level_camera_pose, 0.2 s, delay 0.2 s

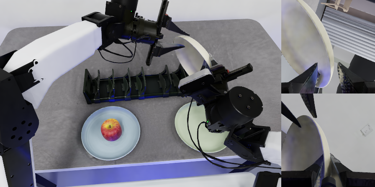R 178 337 363, 6 -8 100, 72 -69 -10, 7. L 115 323 420, 96 28 6, 24 -89 38, 30. Camera 607, 0 80 60, 100 0 0
R545584341506492600572431490007 L529581355596528506524411538030

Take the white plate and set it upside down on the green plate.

R545584341506492600572431490000 L532580355596527506523410537030
